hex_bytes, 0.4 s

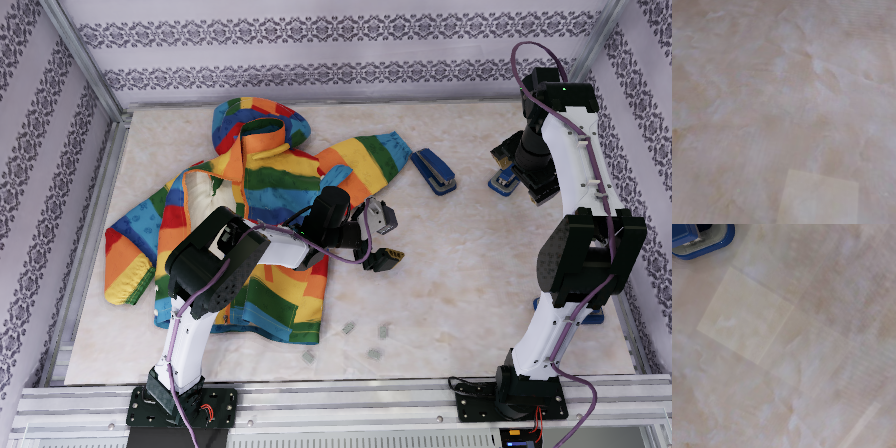R 346 771 531, 11 99 10, 51 3 -86, 79. L 110 900 478, 91 39 16, 18 -1 -98, 84. Camera 953, -1 87 49, 100 1 0

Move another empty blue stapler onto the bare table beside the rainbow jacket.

93D6368ED8298566DB2AF8008008008008008001E4
